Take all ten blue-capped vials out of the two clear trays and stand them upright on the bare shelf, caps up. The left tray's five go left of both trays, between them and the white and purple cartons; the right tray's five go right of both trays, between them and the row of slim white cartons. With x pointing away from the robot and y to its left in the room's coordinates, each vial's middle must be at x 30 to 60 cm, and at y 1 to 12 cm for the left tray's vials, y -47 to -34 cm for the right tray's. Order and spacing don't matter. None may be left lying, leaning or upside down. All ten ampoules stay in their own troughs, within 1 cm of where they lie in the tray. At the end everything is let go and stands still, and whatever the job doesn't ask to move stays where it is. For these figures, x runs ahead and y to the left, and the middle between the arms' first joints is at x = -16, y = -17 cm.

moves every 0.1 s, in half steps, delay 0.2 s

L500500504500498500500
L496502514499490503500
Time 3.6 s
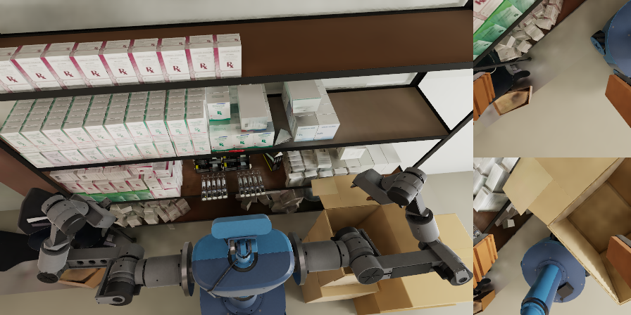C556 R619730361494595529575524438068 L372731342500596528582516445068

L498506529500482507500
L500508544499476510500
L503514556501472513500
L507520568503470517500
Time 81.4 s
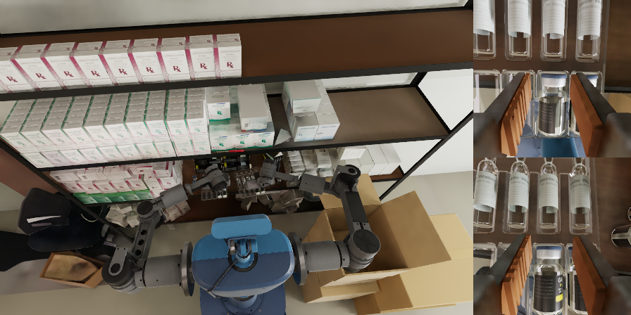C556 R522805412493590544598497521025 L470805407501598522599496513023

R500504500 L503504501
R500504500497500499500 L503504501
hold
hold
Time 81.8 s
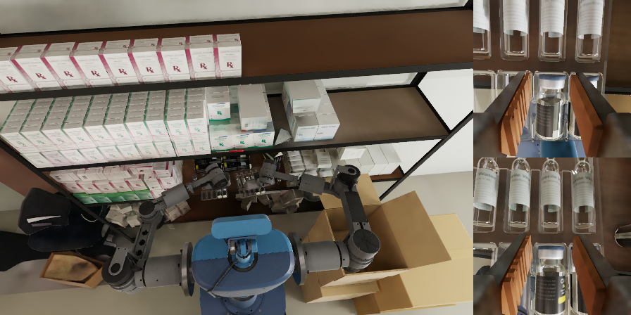C556 R521806412493590543598497521025 L470806407501598519599496513023

hold
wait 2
R496508498497502499500 L500508500497500499500
R496516498492506498500 L501516502
R496518498492504498500 L501518502
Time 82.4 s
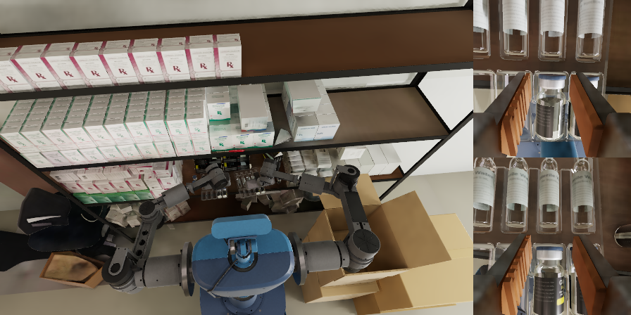C556 R521806412494591542598497521025 L470807407501598519599496513023

R497516499495502499500 L501516502
R500512500 L501510502
R500508500497500499500 L500508500497500499500
R500506500 L500506500
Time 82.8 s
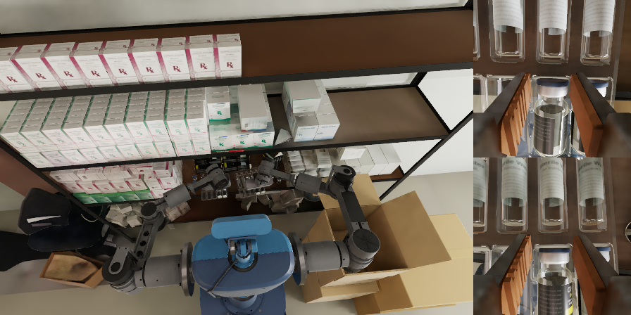C556 R521809412496592538598497518025 L471810407501598518599496513023

R500504500497500499500 L500504500
R500502500497500499491 L500502500500500500492
R500500500500500500491 L500502500500500500492
hold
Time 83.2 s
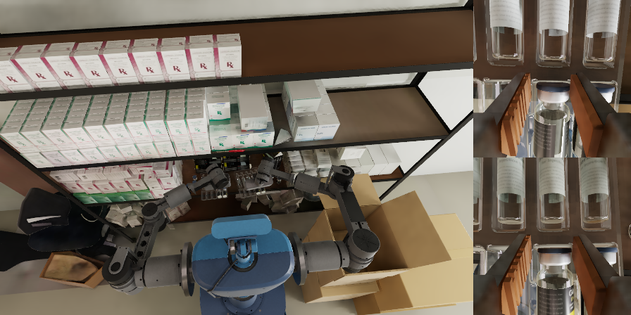C556 R521811412496593536598497519022 L470811408502599517599496513021

hold
hold
R503498501500500507506 L500498500500502507506
R505496501499502514500 L498494501502502515500
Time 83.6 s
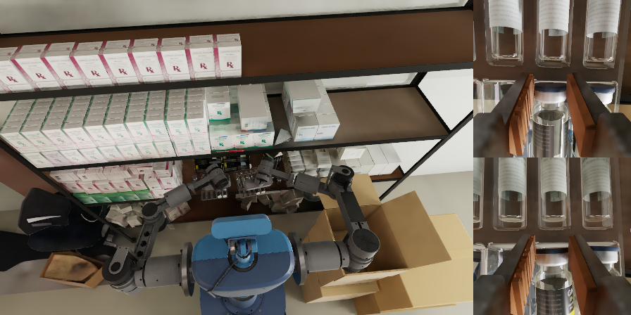C556 R521811412496593536598497519019 L470811408502599517599496513019

R506490503504502511500 L500488500504500511500
R504484502507500505500 L501484502507500505500
R502480503508500502500 L500480504510500501500
R500478504511500503500 L499478505512500500500
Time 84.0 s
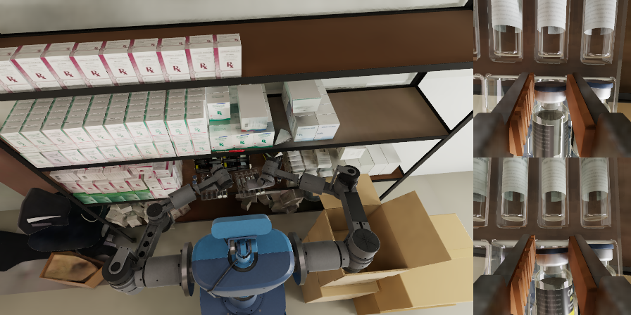C556 R521809411489592537598504519019 L471810407495598519599503512019

R500474504513500499500 L498474504512500500500
R500472504513500499500 L498472504513500499500
R499484503509500499500 L499484503509500499500
L498496501
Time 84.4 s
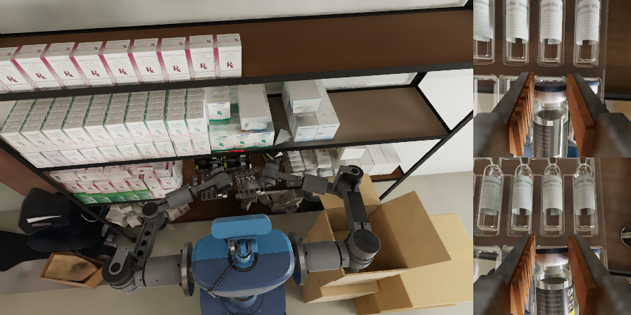C556 R520804412488589545598503519019 L471805408495596527599502513019

hold
hold
hold
R508492502510504501500 L492494502509502499500
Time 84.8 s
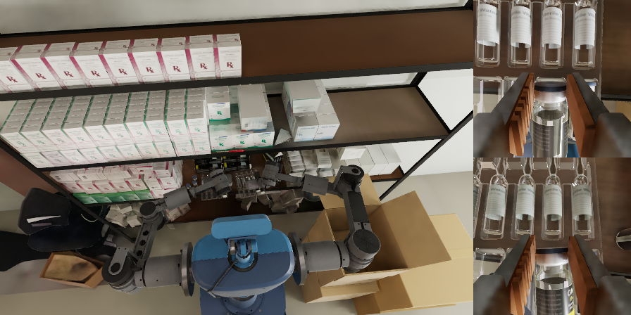C556 R520803412489588547598503519019 L471803408495595530599501512019

R517482506520508502500 L480488502519502501500
R519482510523510503500 L476486502520502502500
R518484508523510503500 L476486502521502504500
R520484507525510504500 L476486502524502502500
R517490506521508504500 L480488502520502502500
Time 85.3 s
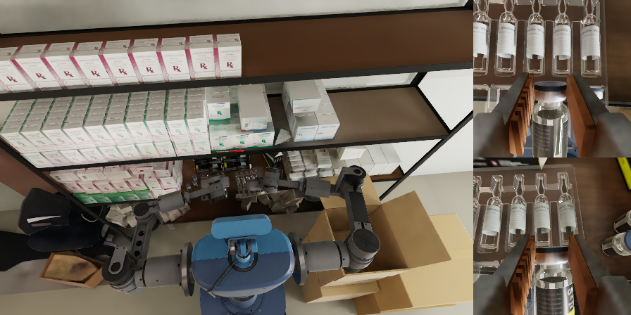C556 R523799414490580560599503513019 L467801409494591542599501511019

R519492505523508503500 L478490501522502501500
R523490508530510503500 L475490501526504501500
R514496504520506502500 L482496501517502502500
R514498501518508503500 L482496501519502501500
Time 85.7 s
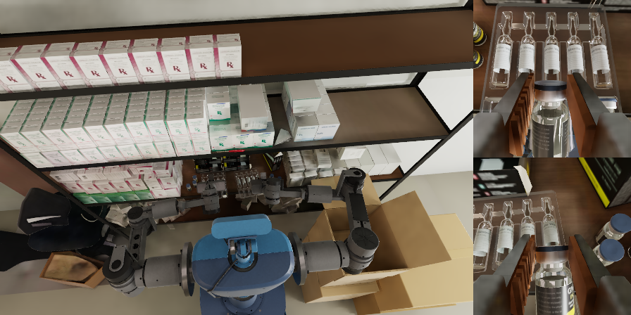C556 R528797415493567574600504506019 L463798409494582558600500509019

R523494503529512506500 L477492500528502500500
R514498501520506502500 L481496499517500502500
R515500498518506503500 L481498499516502500500
R523496500527512507500 L477496500527502498500
